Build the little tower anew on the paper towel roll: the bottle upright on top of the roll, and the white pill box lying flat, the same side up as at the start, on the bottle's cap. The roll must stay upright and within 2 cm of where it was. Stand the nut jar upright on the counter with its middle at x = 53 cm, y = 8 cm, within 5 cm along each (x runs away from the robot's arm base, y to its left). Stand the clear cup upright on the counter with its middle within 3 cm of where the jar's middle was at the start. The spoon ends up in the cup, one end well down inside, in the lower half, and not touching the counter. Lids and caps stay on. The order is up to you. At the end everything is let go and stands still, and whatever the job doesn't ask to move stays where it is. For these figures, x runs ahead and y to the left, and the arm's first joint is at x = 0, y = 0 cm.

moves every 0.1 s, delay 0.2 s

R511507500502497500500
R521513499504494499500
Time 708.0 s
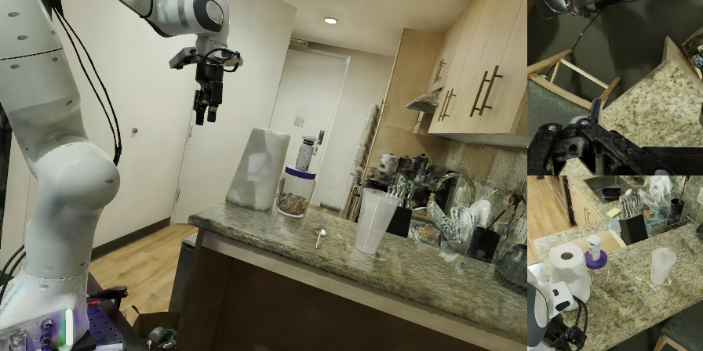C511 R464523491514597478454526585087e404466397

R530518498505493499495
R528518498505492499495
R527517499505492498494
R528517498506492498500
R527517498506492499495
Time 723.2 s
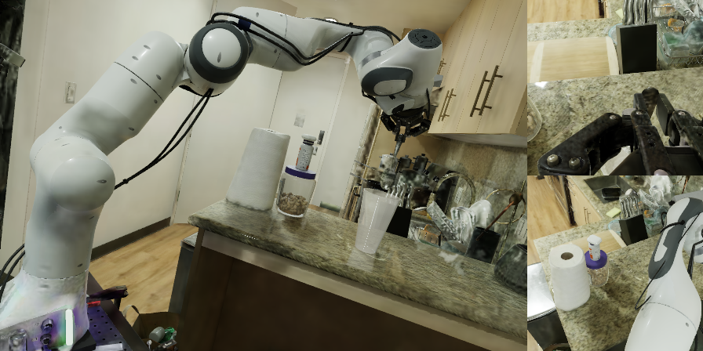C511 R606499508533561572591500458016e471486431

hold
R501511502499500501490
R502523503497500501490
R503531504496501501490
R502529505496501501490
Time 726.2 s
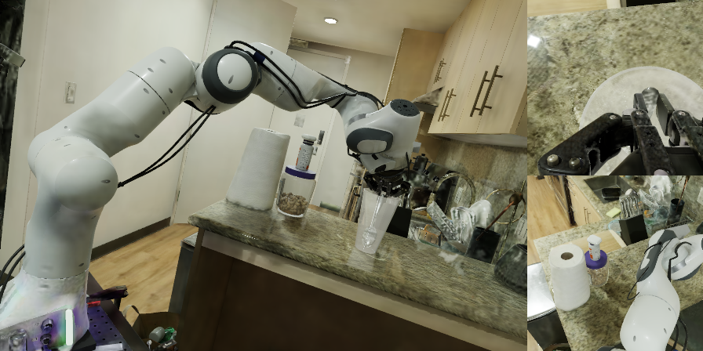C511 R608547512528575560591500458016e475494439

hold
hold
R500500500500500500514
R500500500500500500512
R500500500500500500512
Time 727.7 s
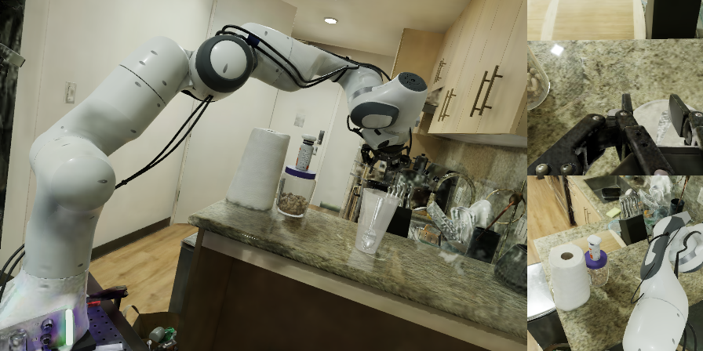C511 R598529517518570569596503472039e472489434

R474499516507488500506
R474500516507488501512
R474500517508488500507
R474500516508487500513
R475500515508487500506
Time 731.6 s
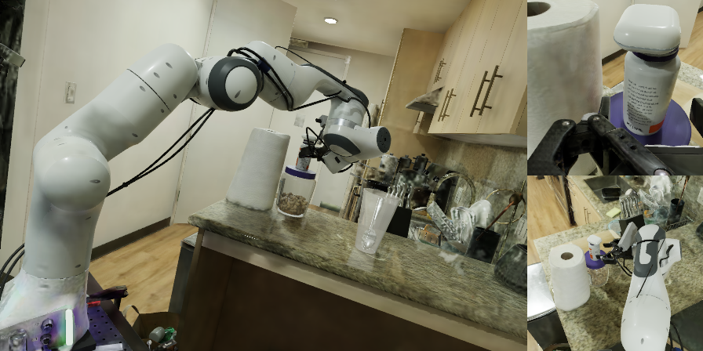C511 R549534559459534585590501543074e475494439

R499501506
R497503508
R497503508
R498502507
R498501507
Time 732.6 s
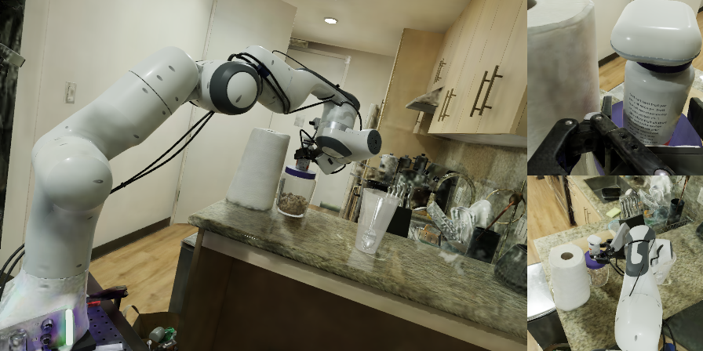C511 R547536564460534585590500543061e474495441

R500499501500500500460
R500500501500500500460
R500500501500500500460
R498487501500500500460
R497475501
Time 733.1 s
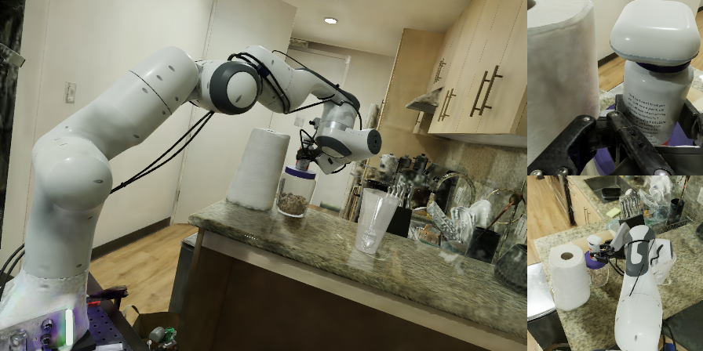C511 R547536564460534585590500543050e474495441

R495457501
R494451500
R489450502
R484453504
R477466507
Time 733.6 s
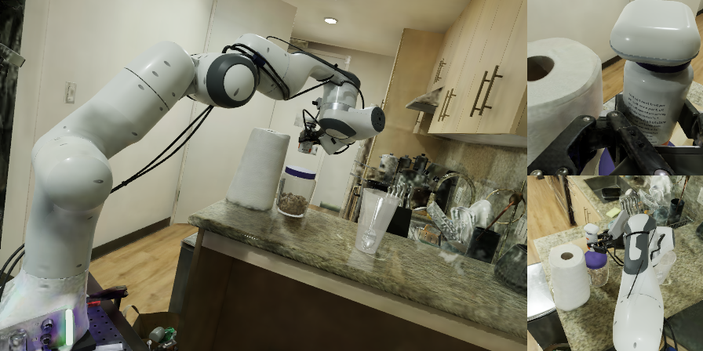C511 R545518565460534585591500542050e471492440

R474477508
R472490508
R471494507
R470498507
R470501507
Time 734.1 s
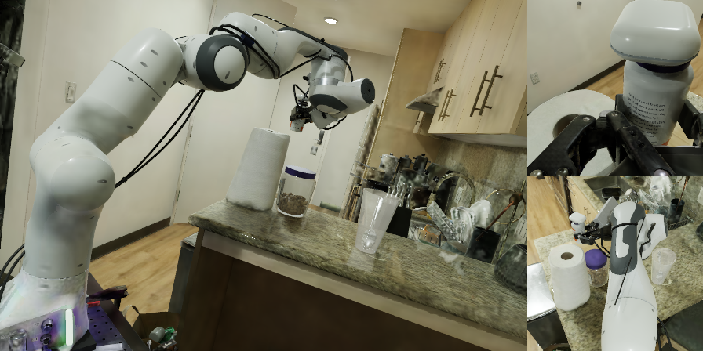C511 R532503569459534585590501543050e464485438

R470502508
R472501507
R483500504
R486501503
R487502503
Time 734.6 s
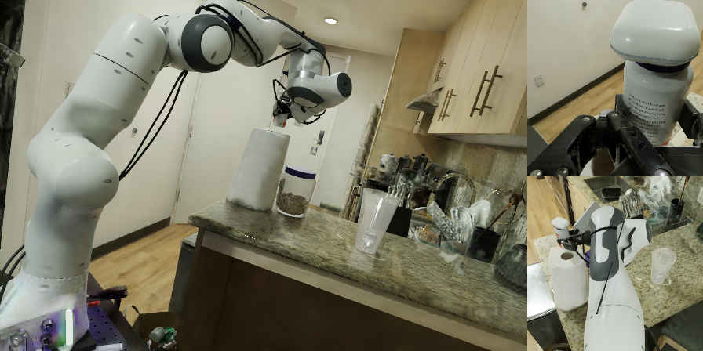C511 R517503573460535585590501543050e455478435

R484502504
R490501502
R496504500
R498506500
R496507501
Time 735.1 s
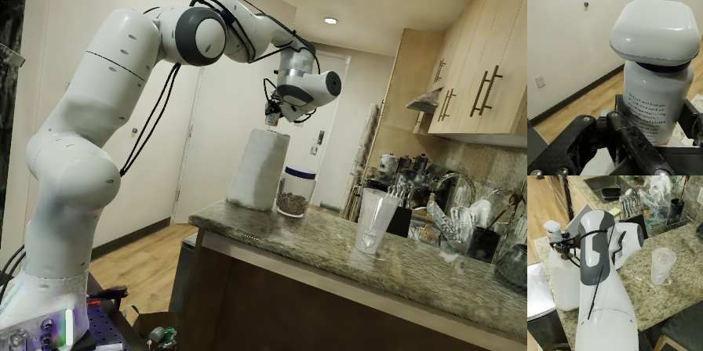C511 R511504574460535585590501543050e451476434

R497503501
R499503500
R500504500
R500507500
R500505500
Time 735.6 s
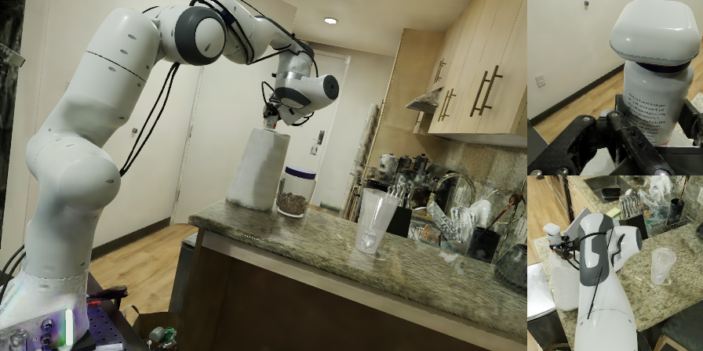C511 R510507575460535585590501543050e451476434

hold
hold
hold
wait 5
R500502500500500499524
R500501500500500499524
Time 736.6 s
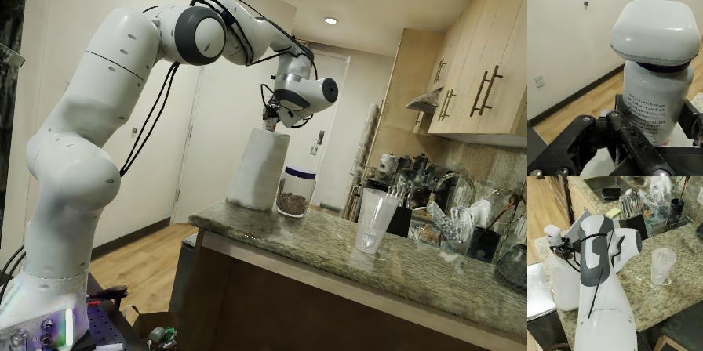C511 R509508575460534585590500543050e451476434

R501501499500500500524
R500498499500500501517
R505494489500500500508
R510492478
R515492470
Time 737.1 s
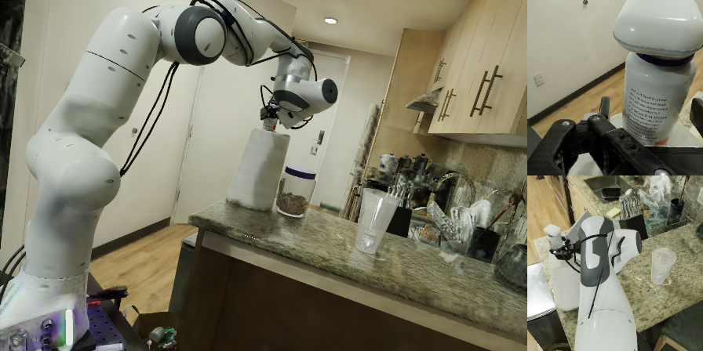C511 R510509574460535585591500542074e451475433

R516493471
R521497481498501501500
R525498486497503501500
R530499494496504501500
R531501498495504501500
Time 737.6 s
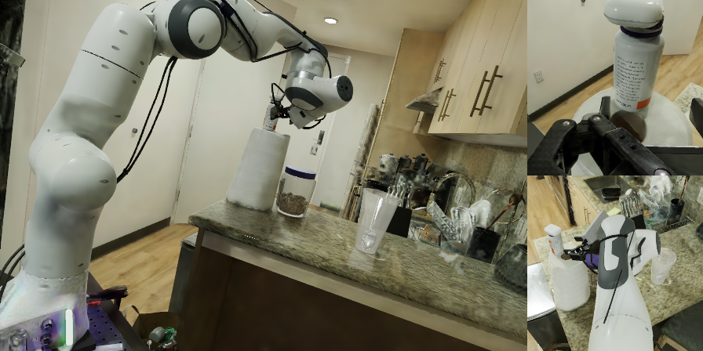C511 R519507562462536585591501540073e452474430

R532502501495504501495
R532501501495503501495
R532501500495504501495
R532502501494504501500
R529506503493506502500
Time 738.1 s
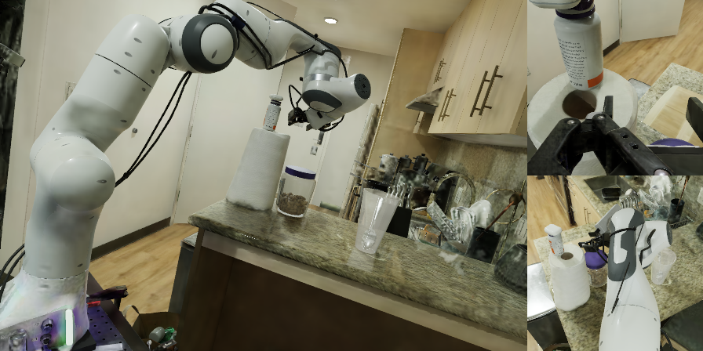C511 R536509561468542585594506532068e459479433

R529508505492506502500
R526513507491508501495
R523516510490509502495
R515521513489510502495
R510524515488511502500
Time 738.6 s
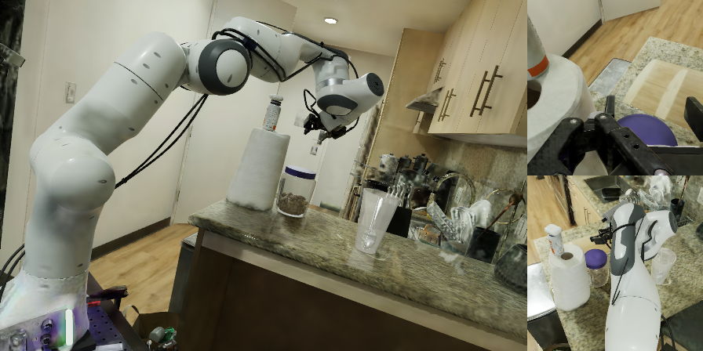C511 R552516563478554581598513517062e467488440

R504526515488511501500
R500524515489510501500
R500513509494506501500
R502511507495505501500
R502511505494506501500
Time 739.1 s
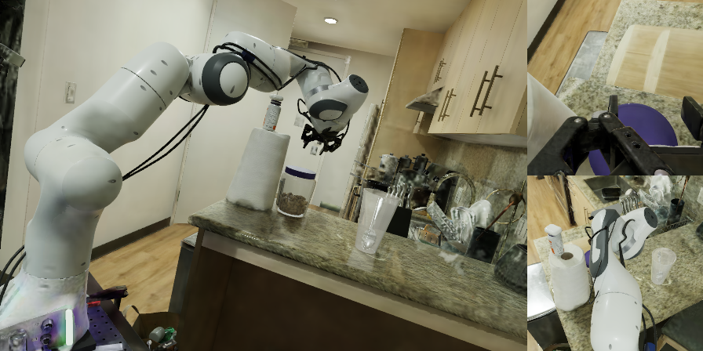C511 R554528570489567573598518498060e467493447

R499513509493506501500
R498510509495505500500
R502507504496503500495
R502505502497503501495
R500504504497503501500
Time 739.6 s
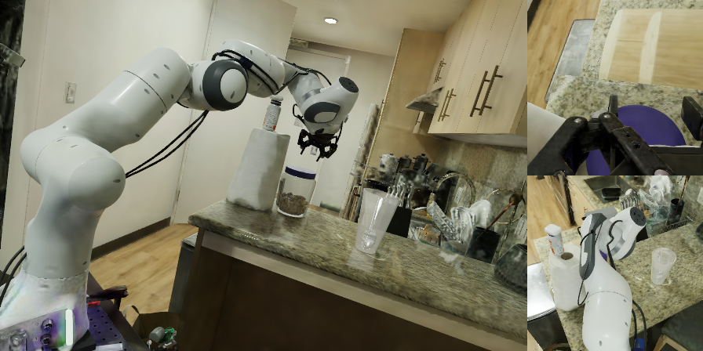C511 R554535573494574567597519488059e466497451

R499504504497502500500
R499504504497502500500
R500505503497503500500
R500502502
hold
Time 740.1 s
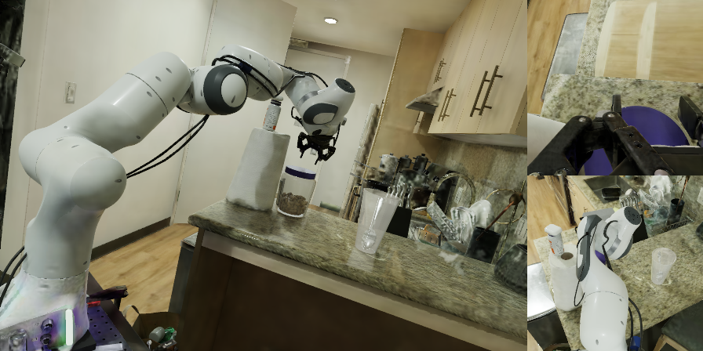C511 R554539575496577564597519483055e467499453

R501498500
hold
hold
hold
hold
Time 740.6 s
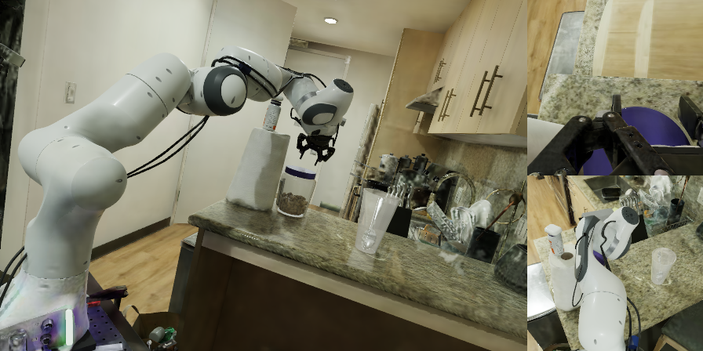C511 R554539575497577563596519481055e467500454

hold
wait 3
R500507506
R500515512
R500521517
R501520518
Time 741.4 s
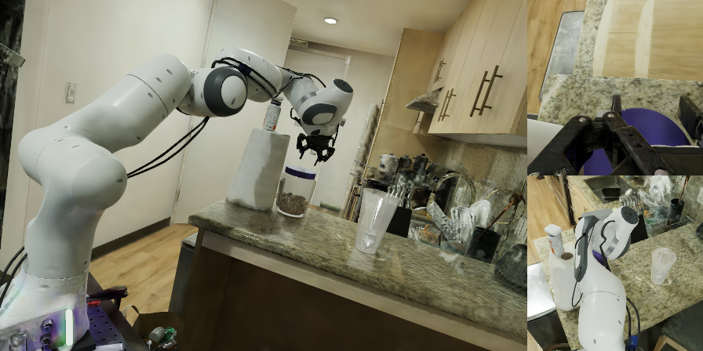C511 R554540576497578563596519481055e467501455

R501515513
R501513510
R500507499
R498501492
R498497484
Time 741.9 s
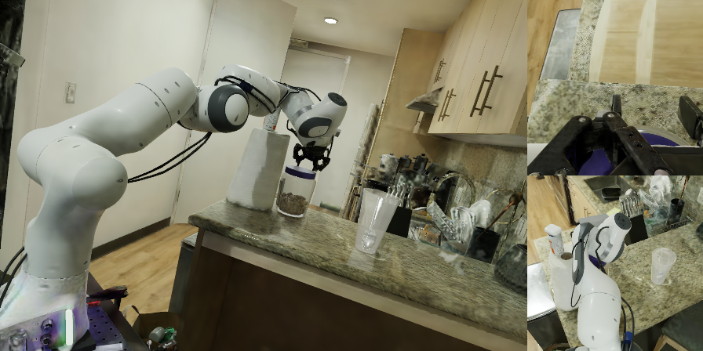C511 R554550583497578563596519481055e469508459

R498498483
R501502478501501500500
R502503471501502500500
R502502466500502500500
R502501466500502500500
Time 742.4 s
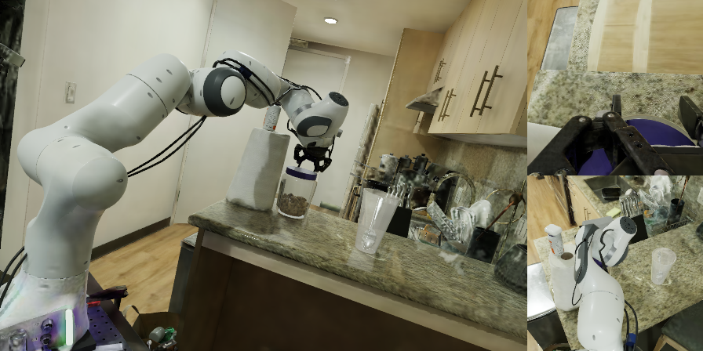C511 R554549574498578563596519480055e465499454

R501501468500502500500
R499502467500503500500
R494502467500504500500
R490503468501504500500
R484503470501505500500
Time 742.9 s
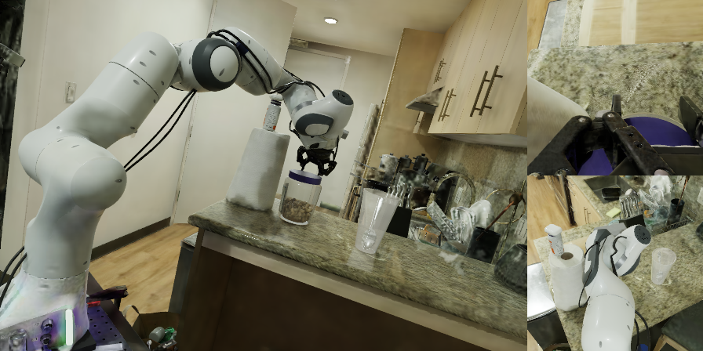C511 R556549556502578563595519474055e459485444

R480502472500505500500
R475502475499506500500
R474503477499506500500
R473502479500506499500
R472502479500505500500
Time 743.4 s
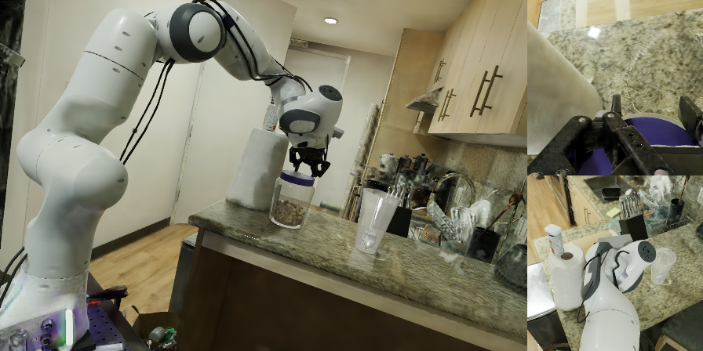C511 R546549542508578563591520465055e448474433

R471502480500504500500
R470502481500504500500
R470502482500504499500
R470502484
R481502489
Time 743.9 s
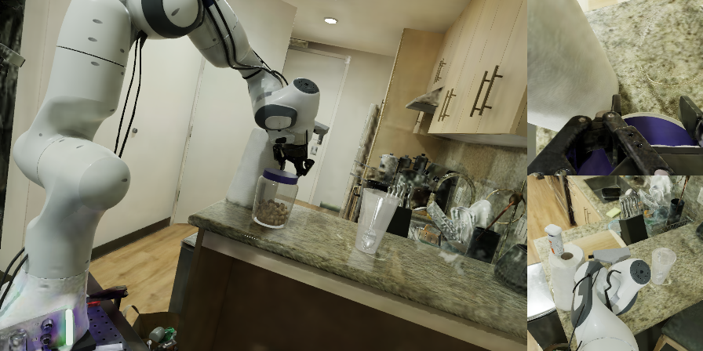C511 R534549534513577562588520458055e439468422

R486502491499501500500
R485502492
R481502490
R484502492500501500500
R490501494
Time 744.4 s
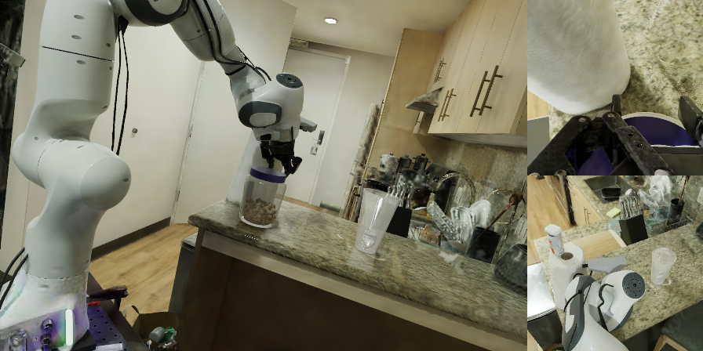C511 R525549529514577562588519456055e433465415

R491502496
R490502495
R491501495
R491501496
R491502496500501500500
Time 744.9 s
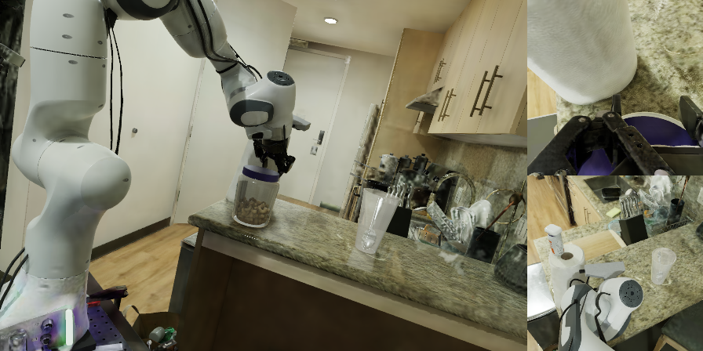C511 R520549526515577562587519455055e430465410

R493502496
R496502497
R498501499
R498501500
R498501500
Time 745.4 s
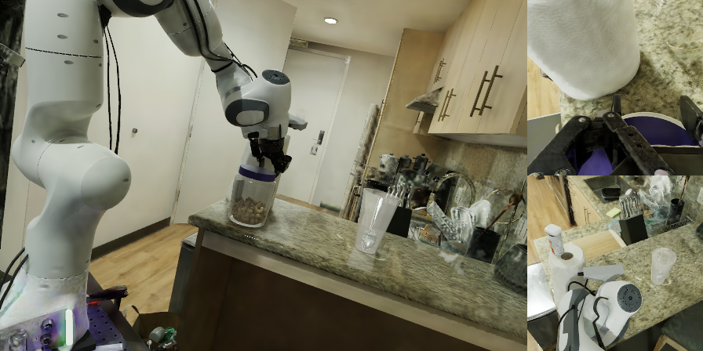C511 R518549525515577562587520454055e429464408

R498501499
hold
hold
hold
hold
hold
